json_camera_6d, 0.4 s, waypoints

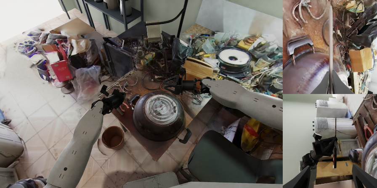R 134 -49 770, -96 -4 29, 24 47 85, 60. L -102 3 832, 44 -31 85, 47 -72 -51, 5. Base. Head -12 58. Camera 915, -2 -53 -85
{"right": {"position": [0.134, -0.049, 0.770], "rotation": [0.164, -0.884, 0.437, 0.238, 0.466, 0.852], "gripper": 0.060}, "left": {"position": [-0.102, 0.003, 0.832], "rotation": [-0.765, -0.622, 0.168, 0.475, -0.720, -0.506], "gripper": 0.005}, "base": [0.000, 0.000, 0.000], "head": [-0.211, 1.011]}

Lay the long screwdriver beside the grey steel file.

{"right": {"position": [0.169, -0.047, 0.763], "rotation": [0.160, -0.914, 0.373, 0.381, 0.406, 0.830], "gripper": 0.060}, "left": {"position": [-0.149, 0.055, 0.872], "rotation": [-0.745, -0.666, 0.033, 0.649, -0.735, -0.194], "gripper": 0.000}, "base": [0.000, 0.000, 0.000], "head": [-0.211, 1.011]}
